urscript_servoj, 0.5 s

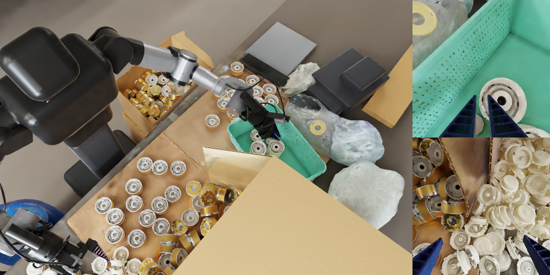R joints 2 -49 -13 -126 -50 61 -85, 434 -330 213, 77 19 -61, 25 -97 1, 103. L joints -33 47 -6 -56 35 39 72, 570 531 98, 70 25 -67, 34 -94 0, 17. Camera 732 -133 1288, -30 34 -89, 75 66 0
servoj([0.0290, -0.8472, -0.2277, -2.2027, -0.8791, 1.0702, -1.4896]) # right
rq_move(0) # right
servoj([-0.5787, 0.8278, -0.1103, -0.9701, 0.6036, 0.6832, 1.2590]) # left
rq_move(214) # left

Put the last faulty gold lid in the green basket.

servoj([-0.5506, 0.9424, -0.0580, -1.2058, 0.6400, 0.8946, 1.1964]) # left
rq_move(85) # left
